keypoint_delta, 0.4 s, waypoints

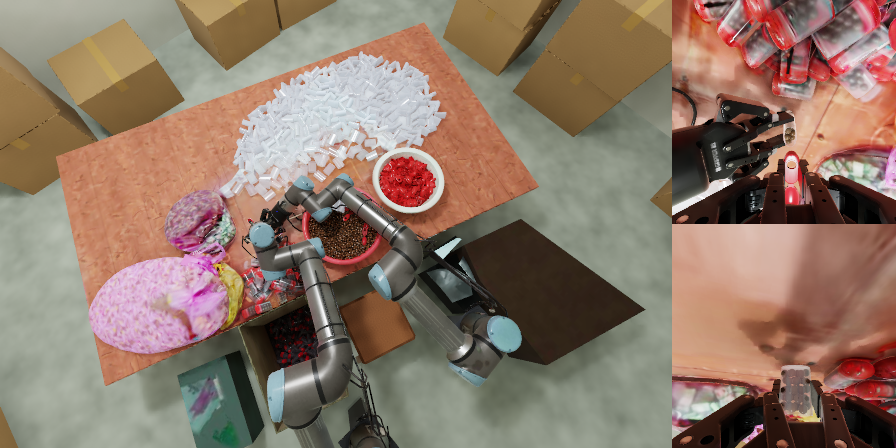R -320 1314 359, -64 57 -52, 64 1 -77, 37. L -327 1230 352, -30 90 32, -73 0 -68, 17. Camera 1349, 0 96 29, 100 0 0

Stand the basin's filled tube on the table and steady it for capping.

R500501500516500481484499519 L501518499512500510487500488
